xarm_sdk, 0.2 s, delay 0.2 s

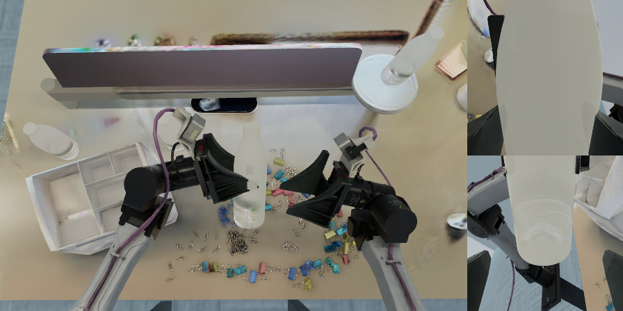R 397 -122 343, 17 97 15, 64 0 -77, 86. L 433 -41 376, 19 -97 17, -64 1 77, 55. Camera 316 -3 1002, 24 -1 -97, 0 -100 1
right.set_servo_cartesian([397.3, -122.5, 343.2, -79.1, -38.3, -16.9])
right.set_gripper_position(844)
left.set_servo_cartesian([433.2, -40.7, 376.5, 77.6, -38.2, 18.6])
left.set_gripper_position(542)

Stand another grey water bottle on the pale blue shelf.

right.set_servo_cartesian([396.7, -122.4, 344.5, -79.2, -38.3, -16.8])
right.set_gripper_position(848)
left.set_servo_cartesian([435.2, -39.7, 381.4, 76.7, -38.6, 20.0])
left.set_gripper_position(352)
